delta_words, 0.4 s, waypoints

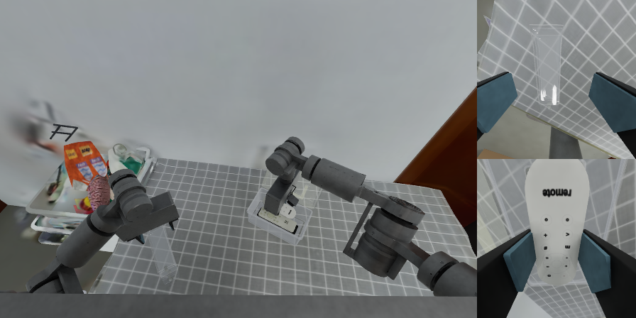R 138 682 395, 0 100 0, -56 0 -83, 42. L -244 656 292, -4 100 6, 88 0 47, 82. Base. Camera 788, 0 75 66, 100 0 0

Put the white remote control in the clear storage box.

R left 1 down 22 away 1 tipaway 0 close 11 L right 0 tipaway 0 close 1 B500500500
